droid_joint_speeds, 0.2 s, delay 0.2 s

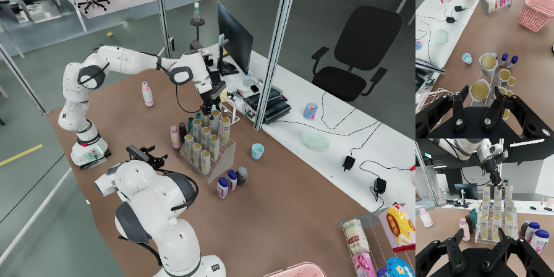R joints 69 12 21 -128 -93 106 137, 239 44 287, 95 21 -23, 22 -98 0, 88. L joints -38 24 -1 -82 -15 125 39, 573 9 373, 13 -39 -91, -95 -32 0, 70. Camera -54 -692 1262, 42 51 -76, 78 -63 0

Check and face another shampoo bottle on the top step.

[0.00, 0.00, 0.00, 0.00, 0.00, 0.00, 0.00, 0.00, 0.00, 0.01, 0.00, 0.00, 0.01, 0.00, 0.01, 0.66]
